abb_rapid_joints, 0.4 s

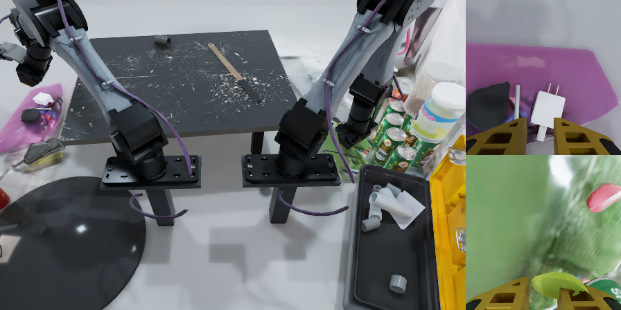R joints -48 133 51 1 1 -78, 216 -396 54, 8 -13 -99, 49 -86 15, 15. L joints 41 152 113 -18 -21 -39, 417 594 153, 15 60 -79, 99 -9 11, 15. Camera -417 1 770, 64 -4 -77, -4 -100 2
T_ROB_R: MoveAbsJ [-47.8,132.8,50.6,1.0,1.4,-78.0], vmax, fine, tool0;
T_ROB_R: g_MoveTo 15.2;
T_ROB_L: MoveAbsJ [41.1,152.3,113.3,-18.0,-20.9,-39.2], vmax, fine, tool0;
T_ROB_L: g_MoveTo 14.7;

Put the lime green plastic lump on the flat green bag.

T_ROB_R: MoveAbsJ [-47.3,132.8,50.2,1.7,2.0,-77.3], vmax, fine, tool0;
T_ROB_R: g_MoveTo 45.4;
T_ROB_L: g_MoveTo 14.3;
